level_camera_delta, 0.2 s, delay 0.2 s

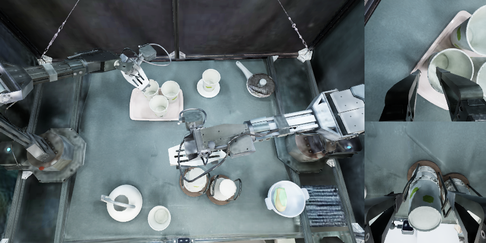R 47 654 104, 1 100 -1, 99 -1 12, 61. L -145 762 437, 31 94 17, 65 -7 -76, 25. Camera 838, 1 94 34, 100 -1 0

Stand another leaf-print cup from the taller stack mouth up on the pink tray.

R501502496500500500501 L501470497500500500501
